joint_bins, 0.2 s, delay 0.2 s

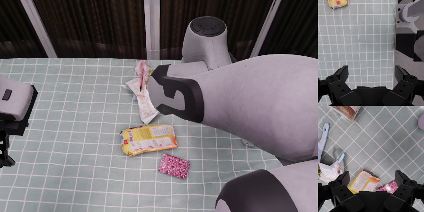R joints 5 9 7 -131 -2 141 11, 520 -143 138, 1 1 -100, -68 -73 -1, 85. L joints 0 -40 -1 -154 0 111 44, 318 245 290, -5 1 -100, -100 0 5, 85. Camera 84 -80 887, 50 3 -86, 7 -100 0

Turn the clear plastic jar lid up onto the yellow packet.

123 138 130 144 126 124 97 255 128 128 128 128 128 128 128 255
